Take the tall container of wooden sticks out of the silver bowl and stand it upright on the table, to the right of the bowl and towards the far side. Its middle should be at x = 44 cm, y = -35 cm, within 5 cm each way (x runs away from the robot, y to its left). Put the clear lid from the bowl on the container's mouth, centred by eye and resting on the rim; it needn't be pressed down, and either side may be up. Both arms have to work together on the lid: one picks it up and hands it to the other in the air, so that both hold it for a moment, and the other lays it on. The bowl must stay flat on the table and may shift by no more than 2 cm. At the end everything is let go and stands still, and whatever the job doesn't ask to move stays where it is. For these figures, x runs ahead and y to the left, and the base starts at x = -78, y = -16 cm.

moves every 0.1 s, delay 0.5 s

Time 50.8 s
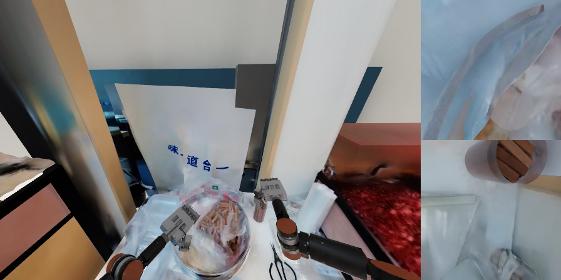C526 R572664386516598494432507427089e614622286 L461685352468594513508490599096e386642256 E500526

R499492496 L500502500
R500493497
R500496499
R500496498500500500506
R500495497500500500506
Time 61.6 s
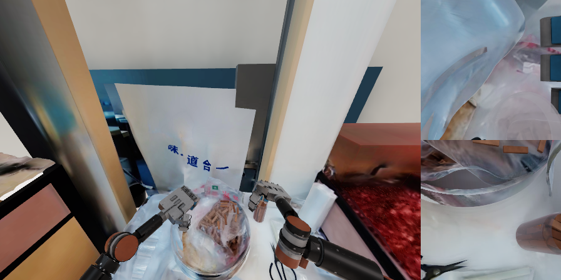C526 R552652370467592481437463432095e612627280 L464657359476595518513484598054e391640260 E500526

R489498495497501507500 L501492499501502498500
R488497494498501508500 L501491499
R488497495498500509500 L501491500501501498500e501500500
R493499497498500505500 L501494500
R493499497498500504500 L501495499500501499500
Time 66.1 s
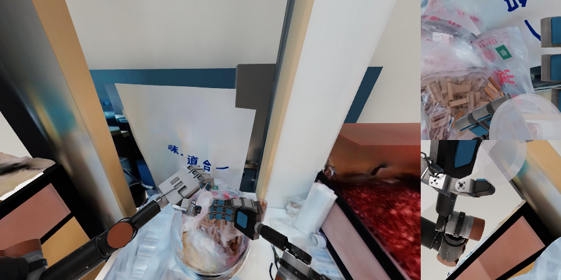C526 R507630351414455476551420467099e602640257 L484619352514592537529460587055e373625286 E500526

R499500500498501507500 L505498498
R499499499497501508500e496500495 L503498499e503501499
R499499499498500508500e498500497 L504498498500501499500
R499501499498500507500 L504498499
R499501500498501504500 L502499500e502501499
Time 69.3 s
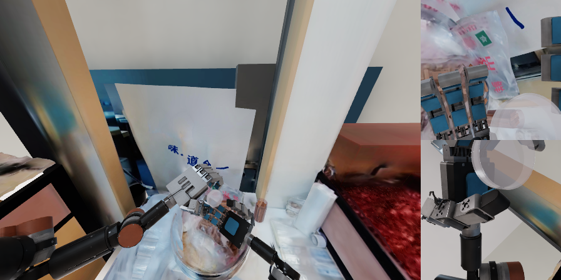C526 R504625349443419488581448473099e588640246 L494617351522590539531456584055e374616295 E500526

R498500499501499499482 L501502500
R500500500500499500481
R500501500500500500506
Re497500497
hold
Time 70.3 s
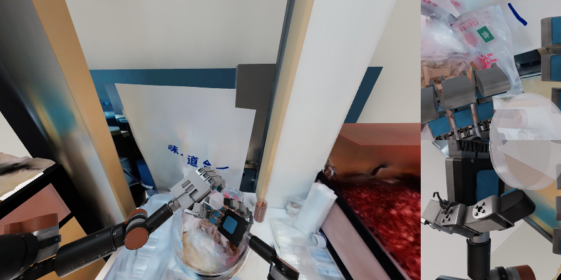C526 R502623349444418487581449473067e589640248 L496621351522589539531456584055e376615296 E500526

hold
hold
hold
hold
hold
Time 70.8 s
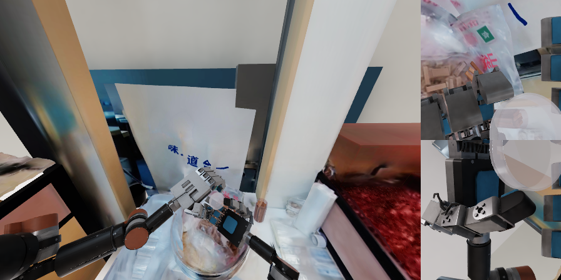C526 R502622349444418487581449473055e589640248 L496621351522589539531456584055e376615296 E500526

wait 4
L500501500500500500524
L500501500500500500524
L500501500500500500508
hold
hold
hold
L500500500500500500522
L500500500500500500522
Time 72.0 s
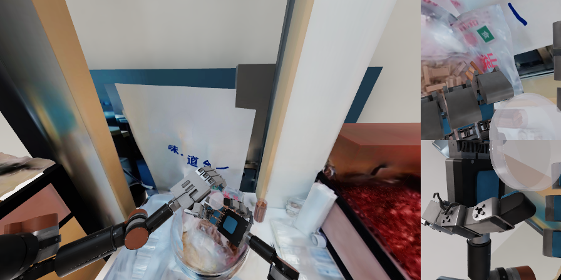C526 R502622349444418487581449473055e589640248 L496621351522589539531456584071e376615296 E500526

L500500500500500500509
hold
hold
hold
L498497500
L496493499
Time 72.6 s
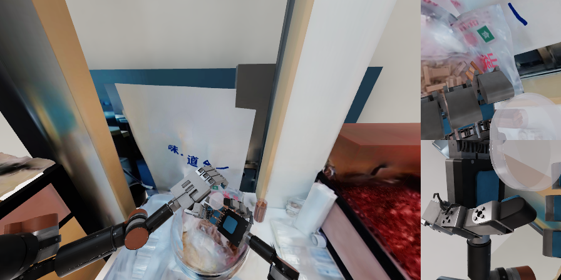C526 R502622349444418487581449473055e589640248 L496621351522589539531456584090e375615296 E500526

L493492498500500500507
L490492498500500500508
L489492499
L490492499
L493495500
L492496501
L488495501
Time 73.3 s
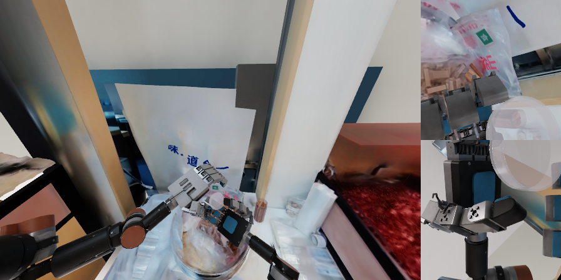C526 R502622349444418487581449473055e589640248 L493617351522589539531456584096e373616295 E500526

L487495501
Re506501504 L488495502
Re506501504 L488495502
R500502499 L487495501
L490496501
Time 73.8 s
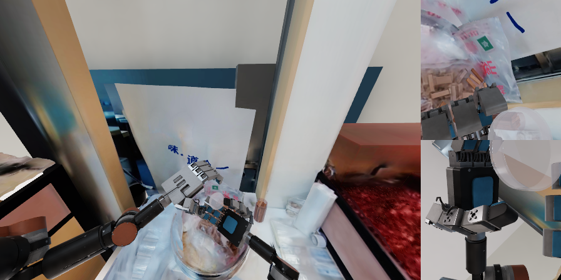C526 R502622349444418487581449473055e589640248 L488614351522589539531456584096e369616294 E500526

L490497502
L488497503
L489497503
L490497503
L491498502
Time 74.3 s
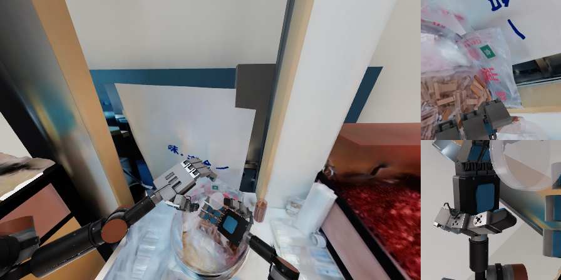C526 R502622349444418488582449473055e590640249 L482611351522590539531456584096e363614294 E500526

L492498502
L493498502
Re505501505 L493498502
Re506501505 L494499501
L495499501
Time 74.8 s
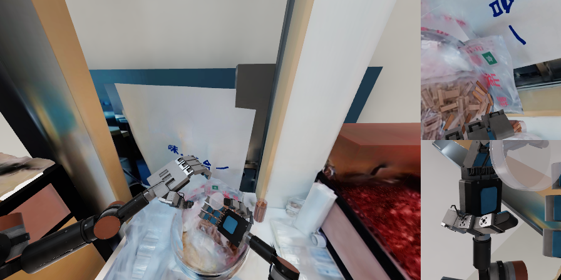C526 R502623349444418487581449473055e591640249 L476609353522590539531456584096e357611294 E500526

L496499501
L496499501
L496500501
L496500501
L497499501
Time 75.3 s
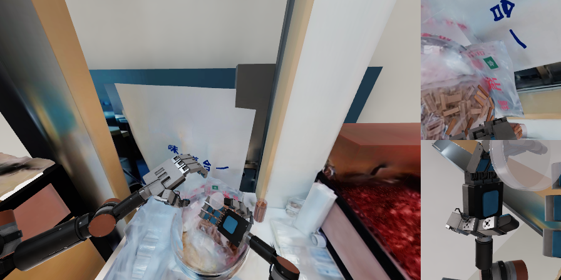C526 R502623349444418487582449473055e592640250 L473608353522590539531456584096e354608295 E500526

L497499501
L497500500
Re505500505 L498500500
Re506500505 L498500501e496492503
L498500501e496491504
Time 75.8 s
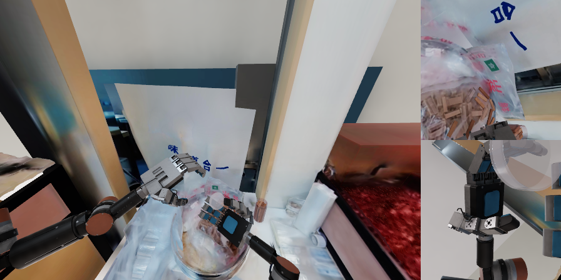C526 R502623349444418487581449473055e592640250 L471607354522589539531456584096e352607295 E500526

L498500500
L497500500
L497500501
L498500501
L498500500
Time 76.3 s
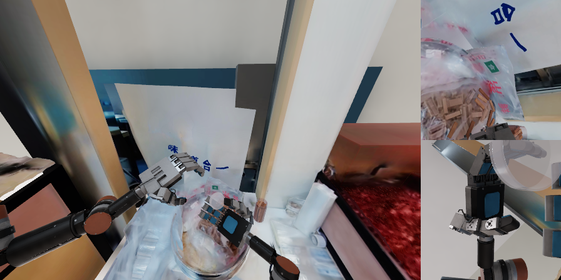C526 R502623349444418487581449473055e593640251 L470607354522589539531456584097e350604296 E500526

L498500500
L498500501
Re506500505 L498500501e497492503
Re506500505 Le498493503
hold
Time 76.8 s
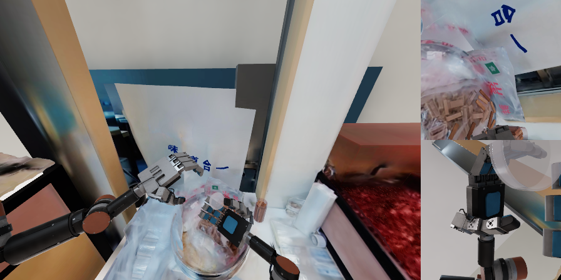C526 R502623349444418487581449473055e594640251 L468606354522589539531456584097e349603296 E500526

hold
hold
hold
hold
hold
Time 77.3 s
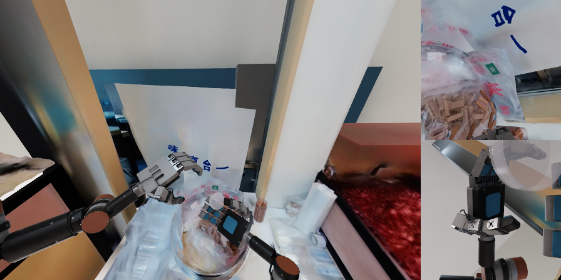C526 R502623349444418487581449473055e595640252 L468606355522589539531456584097e348601297 E500526

hold
R499501500501500499500e501500502
R499502501503500496500e502500503
R498503501505501492500e504500505
R497504502507501490500e505499508
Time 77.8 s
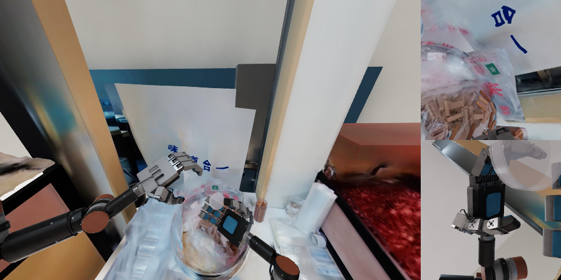C526 R502622349444418487581449473055e595640253 L468606355522589539531456584097e348601297 E500526

R497507502510500487500e506498510
R498509504512501483500e508498512
R498512506513502480500e509497513
R500514507514502479500e510496515
R502517509515501476500e511495516
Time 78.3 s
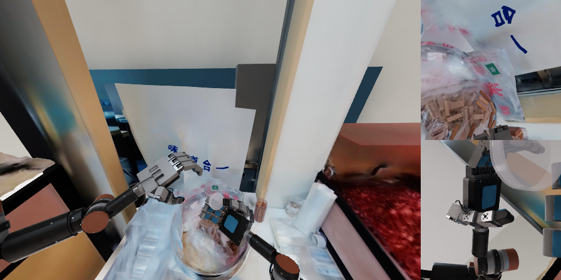C526 R501624349435426482575442468055e597640255 L468606355522589539531456584097e348601297 E500526

R505521512516502473500e511494517
R510523514516502473500e512494517
R515525516515502471500e513493517
R520526520515503469500e513492518
R525526522515503469500e513491518
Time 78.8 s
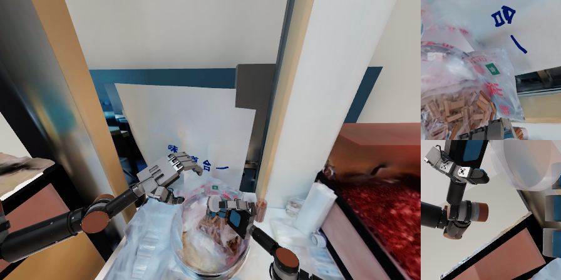C526 R501632352411466469546427449055e602638262 L468606355522589539531456584097e348601297 E500526

R532525524514504469500e513490517
R538523526513505468500e513490516
R542520527512505468500e512489516
R546516526511505469500e513489515
R550512525510506470500e513489513
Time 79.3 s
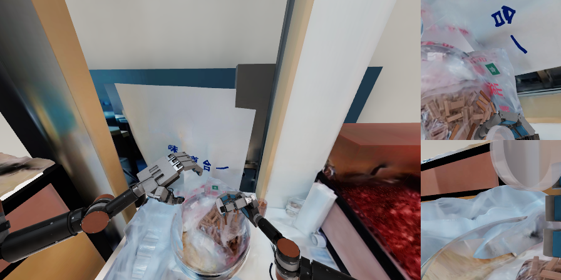C526 R511647362409531473498432427055e608633271 L468606355522589539531456584097e348601297 E500526

R551508523508506472500e512489512
R551504521507506473500e511490511
R549500519507506475500e510490510
R545497516505506478500e509491509
R542495513504506481500e508492507
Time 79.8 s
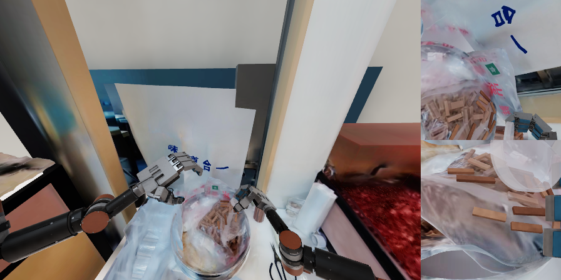C526 R536659376446584492455464418055e615627279 L468606355522589539531456584097e348601297 E500526

R535494510504505485500e507494506
R528494508503504488500e506495504
R520495506502502491500e504496503
R510496504502501495500e503498502
R503497502e501499501
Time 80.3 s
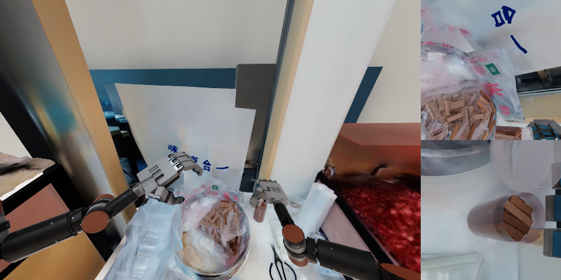C526 R564660384492600504436498423055e620622284 L468606355522589539531456584097e348601297 E500526

R500498501
R499498502
R499498502
R499498501
hold
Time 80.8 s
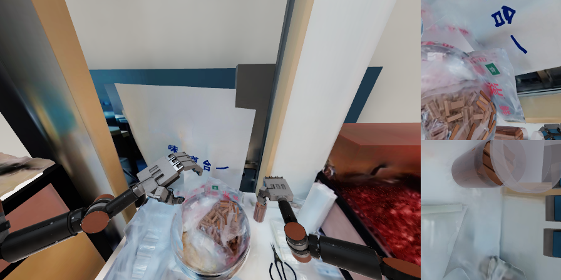C526 R573659386507600506433509426055e622620286 L468606355522589539531456584097e348601297 E500526

hold
hold
hold
R500505502
R500510504
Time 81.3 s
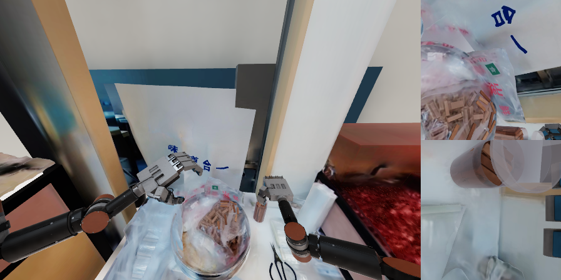C526 R573658386507600507433509426055e622620286 L468606355522589539531456584097e348601297 E500526

R499512504
R499513504
R499512503
R499512502
R500513502
R500509501
R500507500
